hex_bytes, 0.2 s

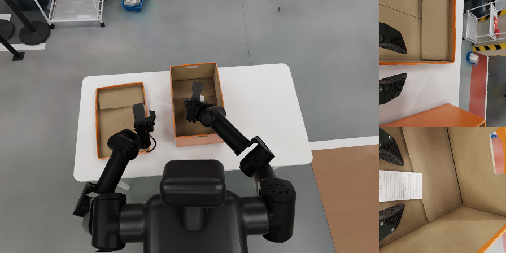R 40 1188 604, 10 79 60, 99 0 -17, 70. L -229 1150 521, -12 64 76, 99 0 15, 39. Camera 1218, 0 93 36, 100 0 0

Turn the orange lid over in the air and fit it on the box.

8D883D6F57FD7F87FC42F80080080080080080093B
